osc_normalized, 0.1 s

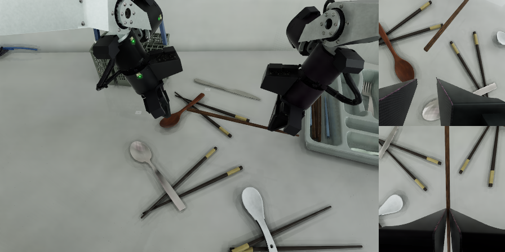R 385 -178 98, 8 25 -96, 95 -32 0, 5. L 425 55 114, 11 -33 -94, -95 -30 -1, 25. Camera 28 -1 467, 70 0 -72, 0 -100 0

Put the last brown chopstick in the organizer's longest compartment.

[0.026, -0.100, 0.002, 0.006, 0.006, -0.208, 1.00, 0.134, -0.048, -0.061, -0.047, -0.023, 0.195, 0.42]
